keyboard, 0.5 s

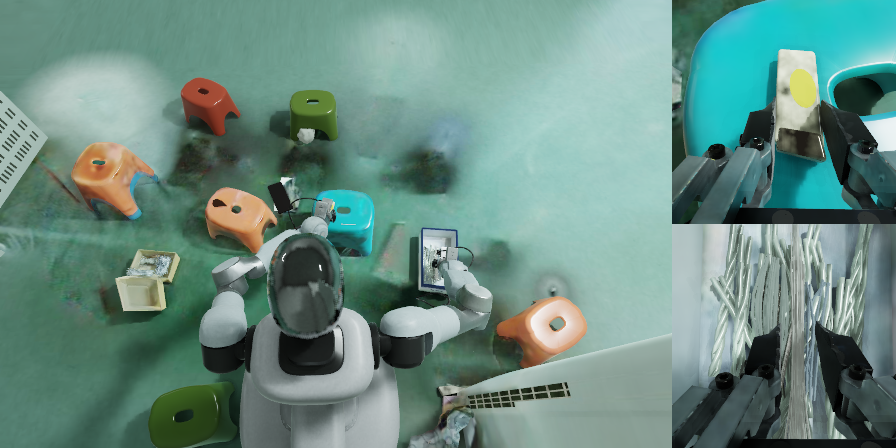R 498 1632 649, 6 86 50, 99 0 -12, 21. L -13 1437 817, 18 71 68, 97 0 -25, 28. Camera 1678, 1 89 46, 100 -1 0

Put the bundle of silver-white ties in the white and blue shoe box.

L> r1 w3 i1 x11
